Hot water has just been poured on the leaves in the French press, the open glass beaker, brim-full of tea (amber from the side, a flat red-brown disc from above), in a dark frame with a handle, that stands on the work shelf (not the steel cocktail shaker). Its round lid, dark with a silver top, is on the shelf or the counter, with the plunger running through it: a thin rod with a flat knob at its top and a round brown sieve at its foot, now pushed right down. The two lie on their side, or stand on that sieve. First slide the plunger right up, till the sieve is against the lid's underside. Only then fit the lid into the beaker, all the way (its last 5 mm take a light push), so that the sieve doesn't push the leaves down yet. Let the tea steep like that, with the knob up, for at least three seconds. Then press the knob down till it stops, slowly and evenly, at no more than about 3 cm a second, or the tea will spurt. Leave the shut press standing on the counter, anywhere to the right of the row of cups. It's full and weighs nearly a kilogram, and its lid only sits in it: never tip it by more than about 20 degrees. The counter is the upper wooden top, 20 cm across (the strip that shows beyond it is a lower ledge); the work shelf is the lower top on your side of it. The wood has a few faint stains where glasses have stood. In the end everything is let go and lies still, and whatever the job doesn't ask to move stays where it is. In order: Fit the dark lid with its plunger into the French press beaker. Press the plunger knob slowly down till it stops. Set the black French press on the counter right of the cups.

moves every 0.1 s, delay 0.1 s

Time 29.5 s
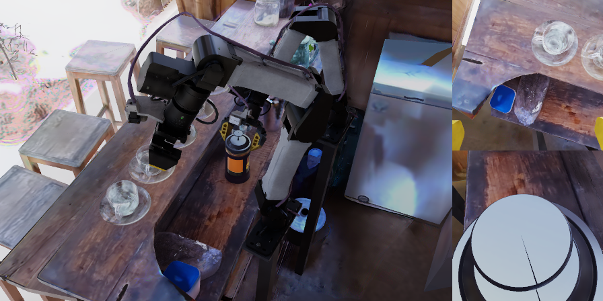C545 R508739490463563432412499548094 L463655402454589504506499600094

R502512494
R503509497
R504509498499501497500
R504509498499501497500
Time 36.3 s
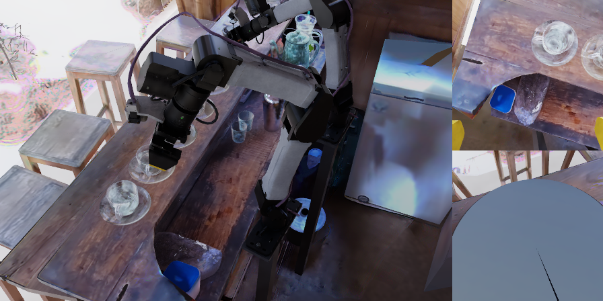C545 R506707608442565549565501576086 L463655402454589504506499600094

R499503504
R500502502
R501501500
R501501499500501499514
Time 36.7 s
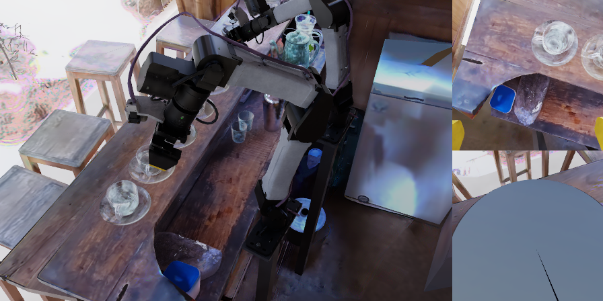C545 R505707608441564550565500576086 L463655402454589504506499600094

R501501499500501499509
R508497495499501499508
R514492490499501498500
R520481486
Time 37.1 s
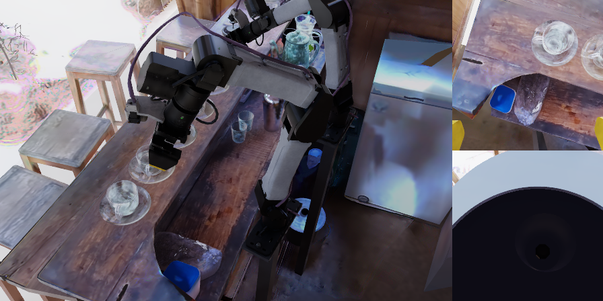C545 R506709607442566549565501576093 L463655402454589504506499600094

R523469483500501499500
R525454482
R524444483
R521442487504500503500
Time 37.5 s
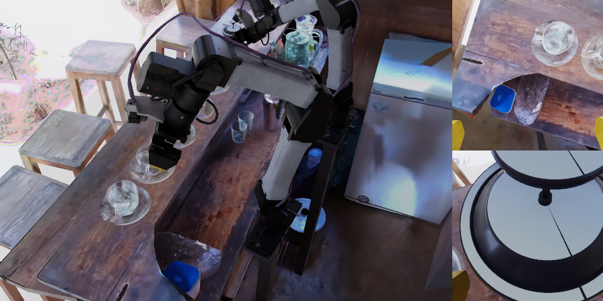C545 R511705601444568547565501576093 L463655402454589504506499600094

R519446491505501503500
R513462495504501502500
R507471498504500502500
R504475501504500502500
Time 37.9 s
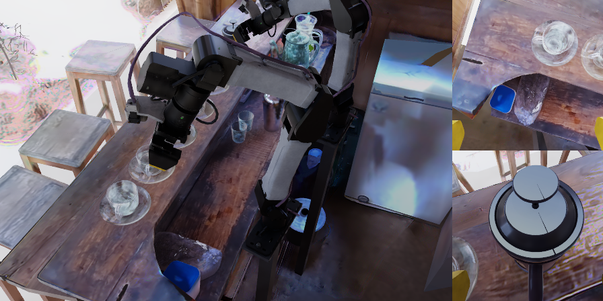C545 R516696598444567548566501575093 L463655402454589504506499600094

R503475502504500503500
R502474503505500503500
R502473503505500503500
R501474504505500503500
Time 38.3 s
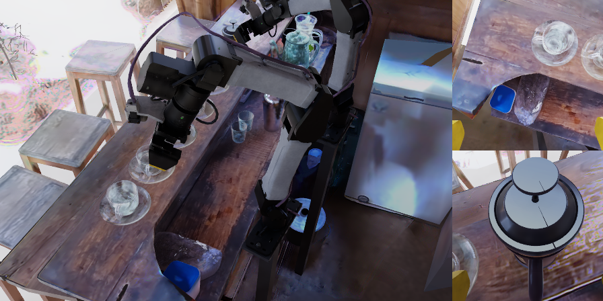C545 R517695597444568548566501575093 L463655402454589504506499600094

R500479503505500503500
R500489502503499501500
hold
R500503500
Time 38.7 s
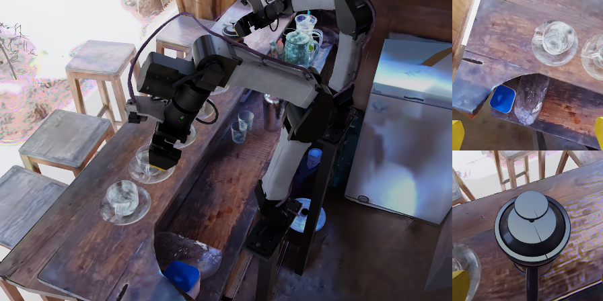C545 R517689598442564551566500575093 L463655402454589504506499600094

R499503500
R499503500
R499503500
R499503500
R499503500
R499503500
R500503500
R500503500
R499503500
R500503500
R500502500
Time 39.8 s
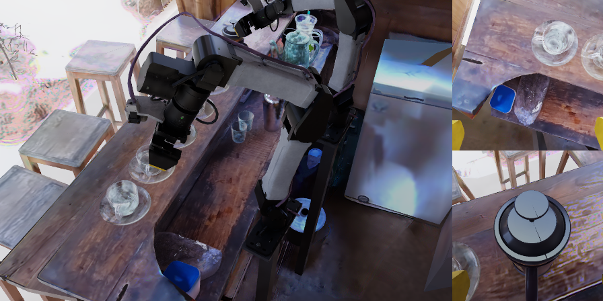C545 R517689598442564550565499576093 L463655402454589504506499600094

hold
hold
hold
hold
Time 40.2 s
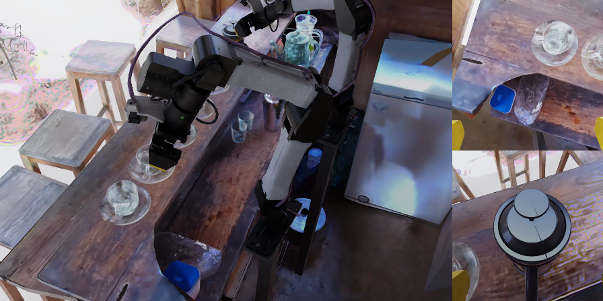C545 R517689598442564550565499576093 L463655402454589504506499600094

hold
hold
hold
hold
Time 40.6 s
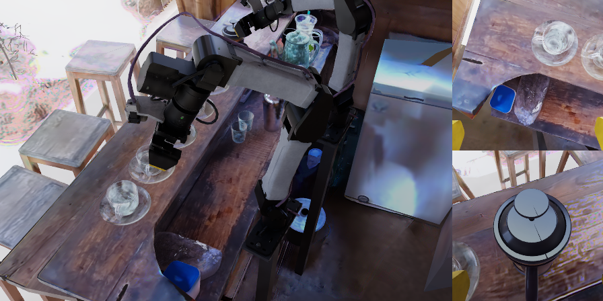C545 R517689598442565550565499576093 L463655402454589504506499600094

hold
hold
hold
hold
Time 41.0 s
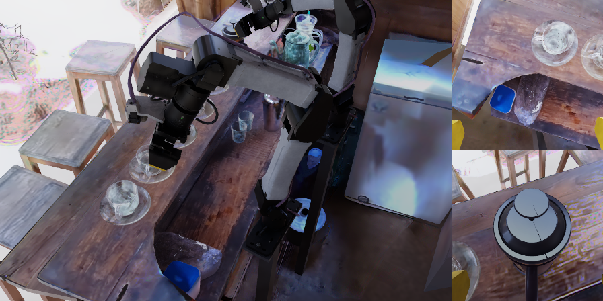C545 R517689598442565550565499576093 L463655402454589504506499600094

done
